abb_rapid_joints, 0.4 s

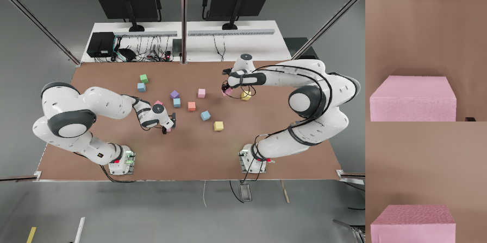R joints 9 10 8 -128 -2 139 4, 520 -368 131, 0 0 -100, 26 -96 0, 54. L joints -30 8 -26 -153 11 160 22, 217 174 37, 0 1 -100, -100 -1 0, 86. Camera -110 30 1031, 36 0 -93, -1 -100 0
T_ROB_R: MoveAbsJ [8.9,10.0,7.8,-128.1,-2.2,138.9,3.6], vmax, fine, tool0;
T_ROB_R: g_MoveTo 53.9;
T_ROB_L: MoveAbsJ [-30.2,8.2,-26.5,-152.7,11.3,160.3,22.1], vmax, fine, tool0;
T_ROB_L: g_MoveTo 86.0;

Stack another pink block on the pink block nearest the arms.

T_ROB_R: MoveAbsJ [11.4,8.6,8.6,-129.1,-2.1,138.5,7.2], vmax, fine, tool0;
T_ROB_R: g_MoveTo 14.6;
T_ROB_L: MoveAbsJ [-28.8,1.4,-29.4,-153.6,2.0,155.4,29.1], vmax, fine, tool0;
